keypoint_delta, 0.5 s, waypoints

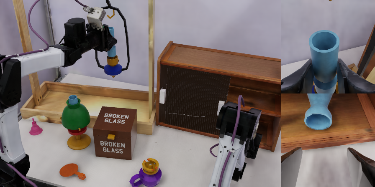R 388 834 924, 46 14 88, 88 3 -47, 62. L -116 522 1163, 57 1 82, 82 -1 -57, 29. Camera 884, 0 55 83, 100 0 0

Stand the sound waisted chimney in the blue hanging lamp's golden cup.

R500500500504500498496500502 L500501497484498510519498487
